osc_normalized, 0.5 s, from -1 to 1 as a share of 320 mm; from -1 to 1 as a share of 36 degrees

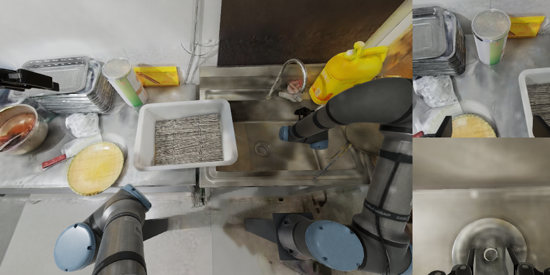R 569 -567 -209, 23 0 -97, 0 -100 0, 37. L 381 421 427, 49 0 -87, -2 -100 -1, 88. Camera 80 -8 757, 42 0 -91, -1 -100 -1

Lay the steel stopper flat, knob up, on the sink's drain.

[0.003, 0.000, -0.008, 0.000, 0.000, 0.000, 1.00, 0.000, 0.000, 0.000, 0.000, 0.000, 0.000, -1.00]
